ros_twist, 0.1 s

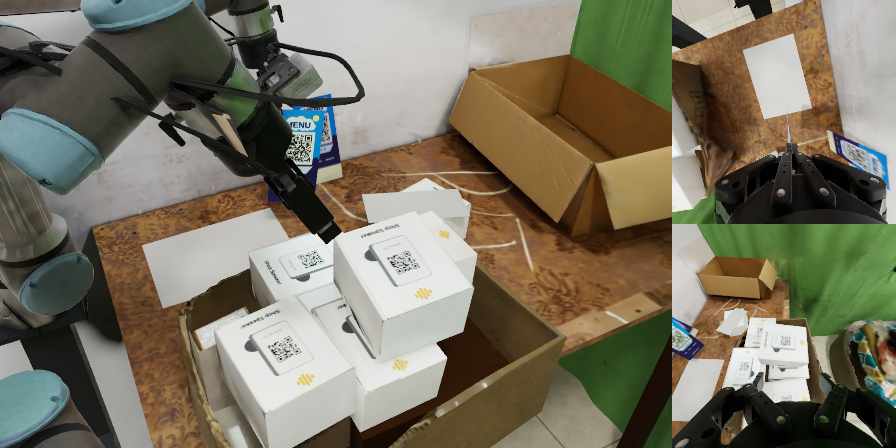R 372 -285 436, 50 0 -87, 0 -100 1, 87. L 522 229 281, 15 -12 -98, 25 96 -7, 3. Camera 149 -797 854, 35 71 -61, 90 -44 0

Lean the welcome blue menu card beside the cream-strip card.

right_twist: {linear: {x: 0.000, y: 0.000, z: 0.000}, angular: {x: 0.00, y: 0.00, z: 0.00}}
right_gripper: {position: 0.087}
left_twist: {linear: {x: -0.034, y: 0.121, z: -0.064}, angular: {x: 0.37, y: -0.25, z: 0.34}}
left_gripper: {position: 0.000}
